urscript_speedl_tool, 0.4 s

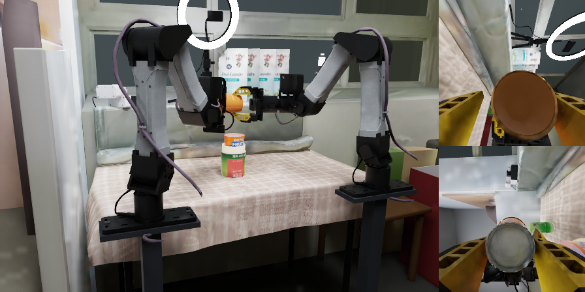R 54 125 1179, -100 -1 10, -1 100 -1, 58. L -9 135 1156, 8 3 100, 2 -100 3, 93. Camera 353, 0 22 98, 100 0 0

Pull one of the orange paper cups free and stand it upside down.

speedl(in_tool([0.001, 0.000, -0.001, 0.00, 0.00, 0.00]), a=5) # right
rq_move(102) # right
speedl(in_tool([0.025, -0.003, -0.013, 0.00, 0.00, 0.00]), a=5) # left
rq_move(0) # left
